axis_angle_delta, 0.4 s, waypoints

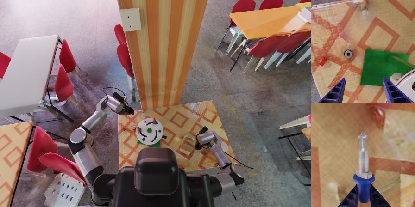R 305 -364 57, -1 -3 -100, -88 48 -1, 15. L 505 195 283, 22 -21 -95, -2 -98 21, 54. Camera 37 -32 1314, 48 2 -88, 0 -100 -2

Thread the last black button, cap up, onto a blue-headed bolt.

right position: 0.0 0.0 0.0; rotation: 0.97 -0.11 0.22 0.1; gripper: 0.0
left position: 0.6 1.7 -2.0; rotation: -0.01 -0.64 -0.76 4.6; gripper: 5.5
